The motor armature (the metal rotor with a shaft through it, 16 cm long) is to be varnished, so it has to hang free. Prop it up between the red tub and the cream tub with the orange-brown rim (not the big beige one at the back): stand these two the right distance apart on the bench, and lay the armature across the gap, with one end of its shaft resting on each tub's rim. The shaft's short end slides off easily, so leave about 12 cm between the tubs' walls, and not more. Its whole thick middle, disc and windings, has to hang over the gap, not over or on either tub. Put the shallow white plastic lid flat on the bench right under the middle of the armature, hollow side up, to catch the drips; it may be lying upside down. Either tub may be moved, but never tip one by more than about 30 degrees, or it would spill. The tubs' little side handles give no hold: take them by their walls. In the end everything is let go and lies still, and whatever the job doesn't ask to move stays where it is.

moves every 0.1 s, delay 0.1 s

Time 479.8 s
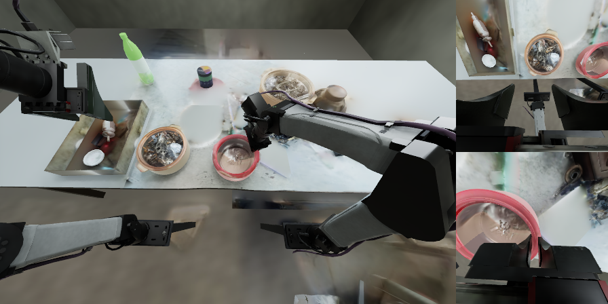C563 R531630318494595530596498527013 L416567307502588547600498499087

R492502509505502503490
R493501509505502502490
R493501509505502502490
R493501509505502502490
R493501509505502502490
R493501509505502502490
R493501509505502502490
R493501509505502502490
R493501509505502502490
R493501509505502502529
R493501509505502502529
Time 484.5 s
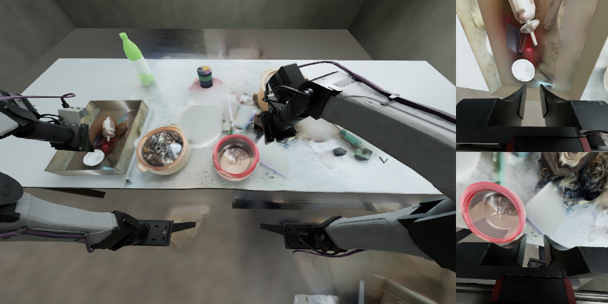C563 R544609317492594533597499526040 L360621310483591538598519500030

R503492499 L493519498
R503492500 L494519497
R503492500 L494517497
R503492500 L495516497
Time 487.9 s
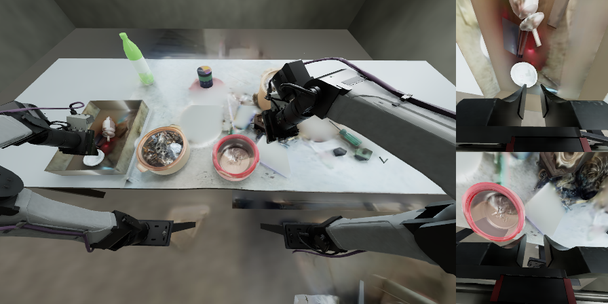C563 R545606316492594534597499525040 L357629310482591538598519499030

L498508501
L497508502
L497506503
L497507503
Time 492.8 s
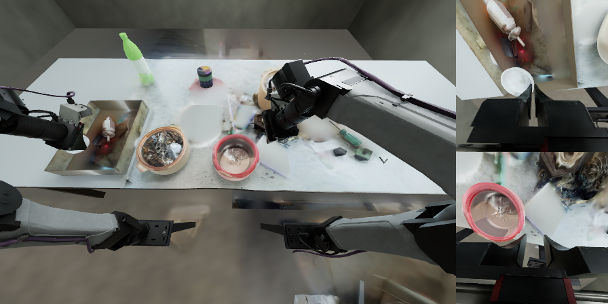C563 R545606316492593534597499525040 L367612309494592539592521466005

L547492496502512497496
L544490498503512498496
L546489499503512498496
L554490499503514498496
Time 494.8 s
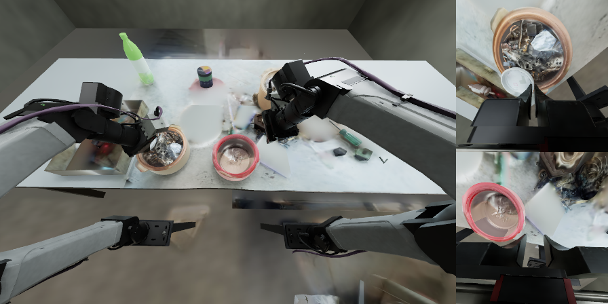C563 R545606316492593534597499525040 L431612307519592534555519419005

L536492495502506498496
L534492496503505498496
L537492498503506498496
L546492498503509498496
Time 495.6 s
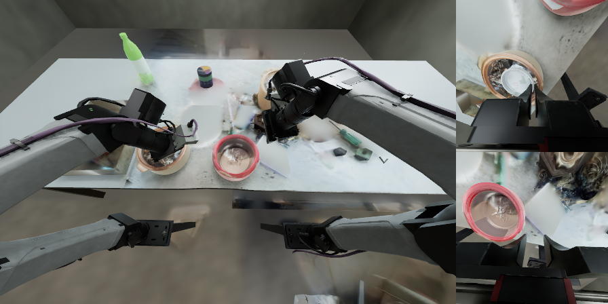C563 R545606316492593534597499525040 L454613302525593526536516408005

L540486506505506496496
L539492505505507496496
L541497504504509496496
L544499504504511496496
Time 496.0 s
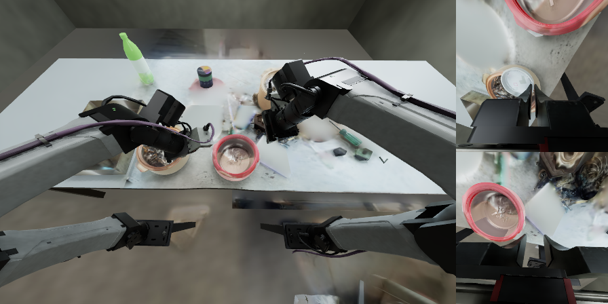C563 R545606316492593534597499525040 L466614301528593523524517404005

L534510506504508496496
L521519508505504495496
L513517507505502495496
L509526503504502497496
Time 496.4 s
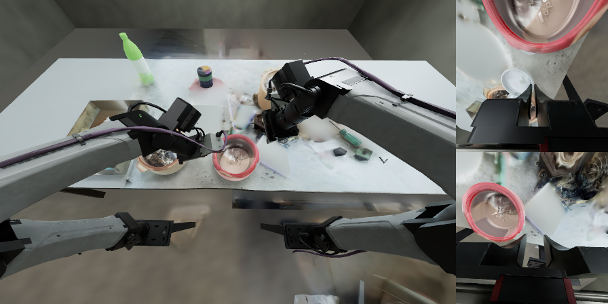C563 R545606316492593534597499525040 L472620302530593522518517403005

L510526505504502496496
L510520505504502496496
L511518506504502496496
L512514507504501496496
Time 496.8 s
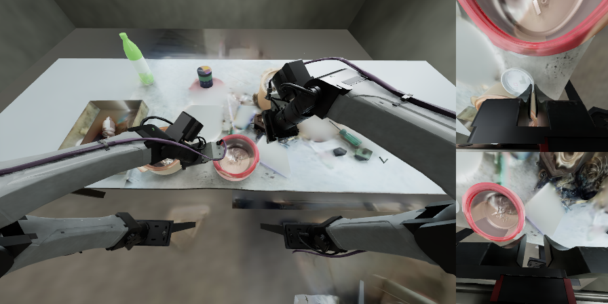C563 R545606316492593534597499525040 L472629302530593522518517403005

L511513505504501496496
L509512503503501497496
L509509503503501497496
L509508503503501497496
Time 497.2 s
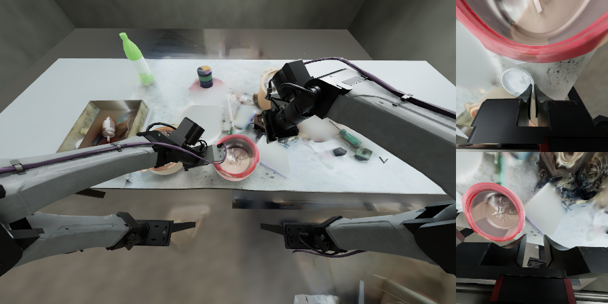C563 R545606316492593534597499525040 L472635302530592523518518403005

L508507503503501497496
L508506502502501497496
L508505502502501498496
L508505501502501498496
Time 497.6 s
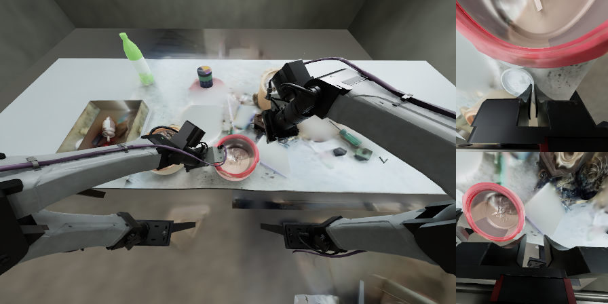C563 R545606316492593534597499525040 L473638303531592524518519403005

L507506500502501498496
L507504500502501498496
L507501500502501498496
L507499501
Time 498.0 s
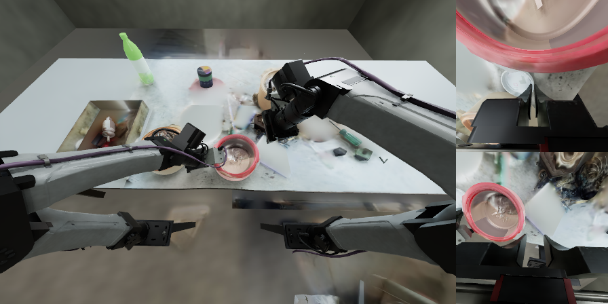C563 R545606316492593534597499525040 L473640303531592524518519404005

L507498499
L506498499
L506498499
L506499499
L506498499
L506499499
L506499499
L506499499
L506498499
L506499498
L506499498
L506499498
L506499498
L506499498
L505499499
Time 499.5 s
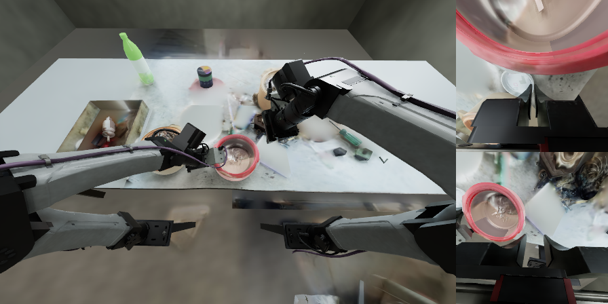C563 R545606316492593534597499525040 L473640303532592525518520404005

L504499499
L502499499
L502499499
L502499499
L502499499
L502499499
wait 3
L501499500499500499514
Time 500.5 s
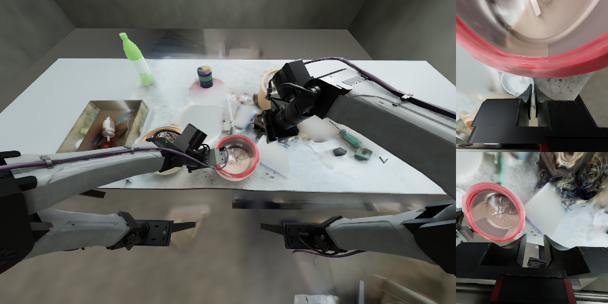C563 R545606316492593534597499525040 L474640303532591525517521404005

L500499500499500499514
L501499499499500499512
L501499499
hold
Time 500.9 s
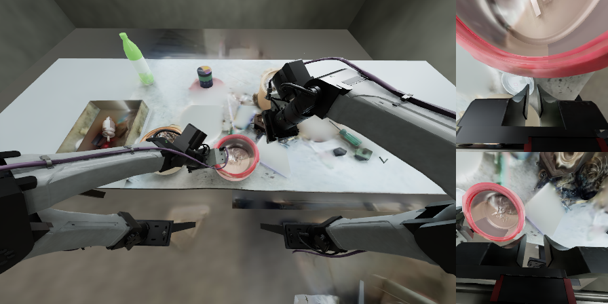C563 R545606316492593534597499525040 L474640303532591525517521404017

hold
L500475500499493497500
L500450500499486495500
L499428502499480493500
L497414505500476492500
L478428506498473493500
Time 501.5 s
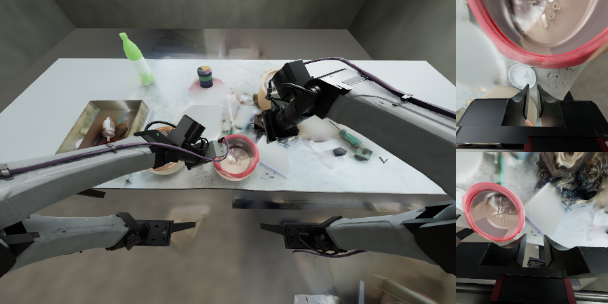C563 R545606316492593534597499525040 L476627304535589529529519406018

L458448505495472495500
L445472507494474497507
L445483509495478498507
L452487509497483496505
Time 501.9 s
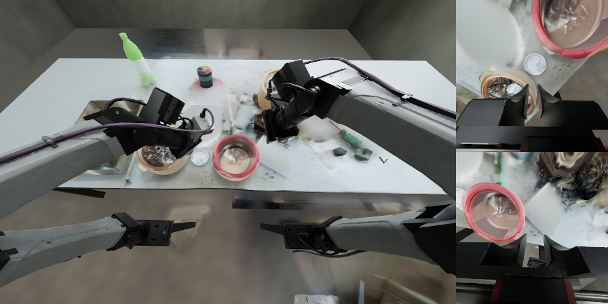C563 R545606316491593534597499525040 L465613308532587536554514417022

L467488507499489496500
L469488508500490496505
L467489509501490495505
L459490512500489495500
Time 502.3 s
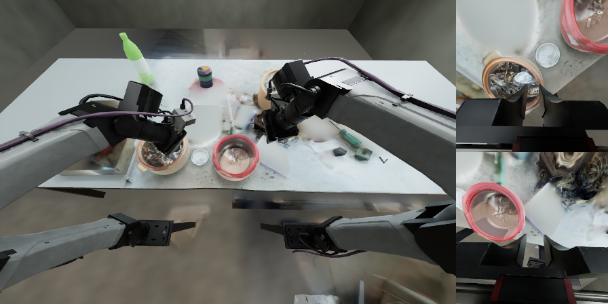C563 R545606316491593534597499525040 L453612311529588538567510427027

L466490510501492496500
L469490509501493497500
L468490511501493496500
L460490515501490496500
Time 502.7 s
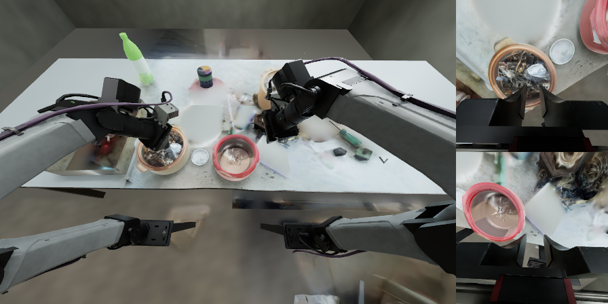C563 R545606316491593534597499525040 L440612314527587542578505438029

L467490514502493497500
L469492514501494497508
L467493515501493497508
L459492518501490496505
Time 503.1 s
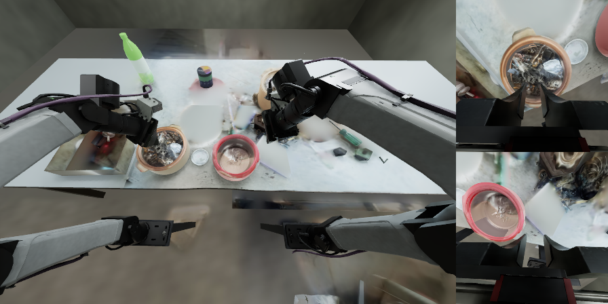C563 R545606316491593534597499525040 L429611318525586545585503448036

L467493514501493497500
L468493514501494497505
L467493515500493497505
L459493517500490496500
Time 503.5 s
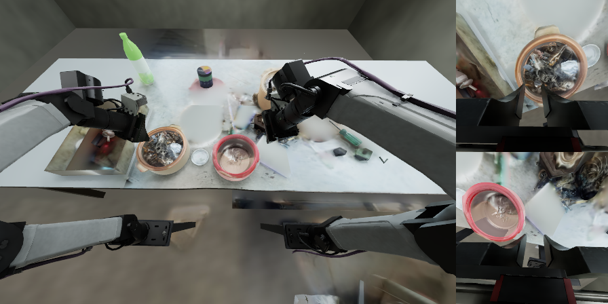C563 R545606316491593534597499525040 L419611322523585547590500457039

L467493513500492497500
L467494512500492496505
L466494512500492496505
L458494515500489495500
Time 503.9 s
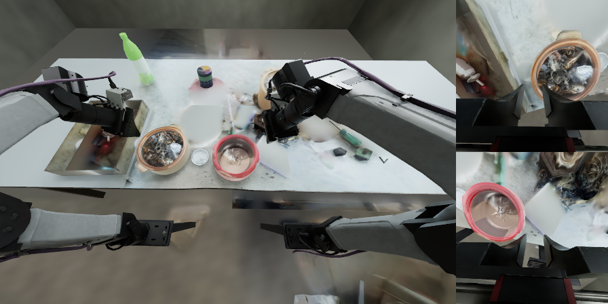C563 R545606316491593534597499525040 L406611327519584550595496469045

L466495511500491496500
L468495511499491496500
L467495511499490495500
L459495514499488494500
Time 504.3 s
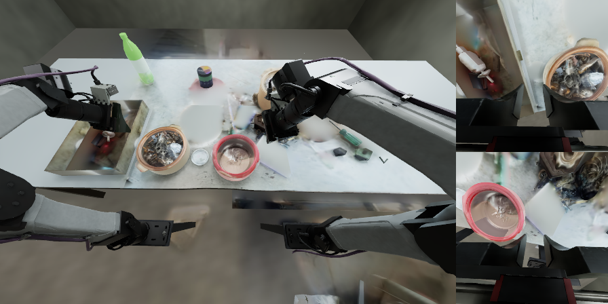C563 R545606316491593534597499525040 L395611331516584552598494479045

L466496509499489495500
L467497509499489495508
L467496510498489494508
L459496513499487494505
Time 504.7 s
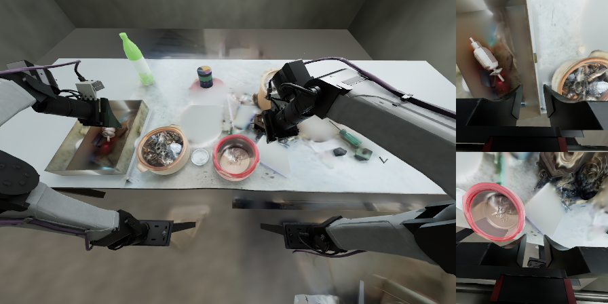C563 R545606316491593534597499525040 L384611335513584553599491490050

L466498508498489494500
L468499506498489494505
L467498508498488493505
L460497511498486493500
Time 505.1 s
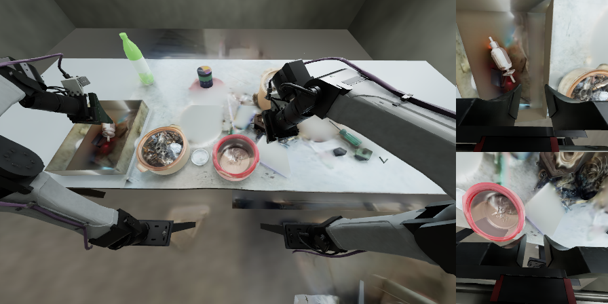C563 R545606316491593534597499525040 L371610340509583555599487503056

L467499506498488494500
L468501504497488493505
L467502505497488493505
L459501509497486493500
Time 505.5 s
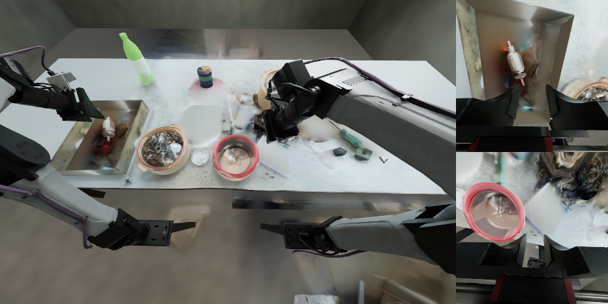C563 R545606316491593534597499525040 L361610344506583556598484513059

L468504503497488493500
L478517499496487492500
L487527497495487491500
L487530502496486493500
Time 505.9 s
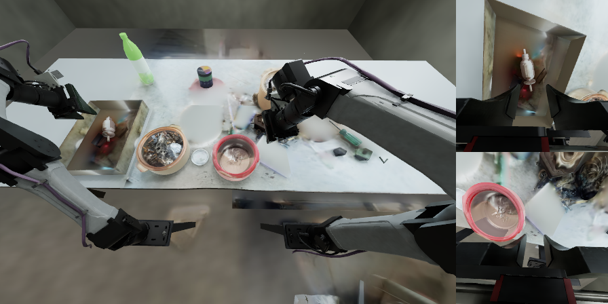C563 R545606316491593534597499525040 L351611347503583556595480525061

L484530504497487495500
L484525503499490498500
L487521502500493500500
L489520500499495501500
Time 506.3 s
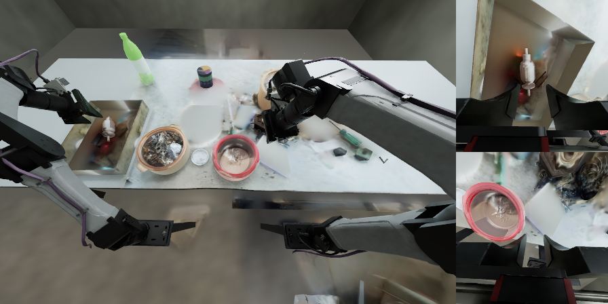C563 R545606316491593534597499525040 L350620349504584554590474534061

L490516499499496502500
L489512500500497503500
L491512500500498502500
L492510500500498502500
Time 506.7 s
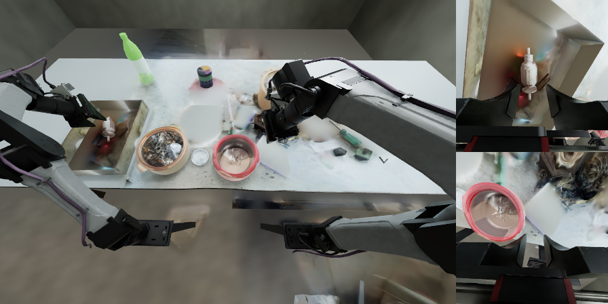C563 R545606316491593534597499525040 L350624349504585553589473536061

L492509500500498503500
L493508499
L493505499
L491500500501498503500
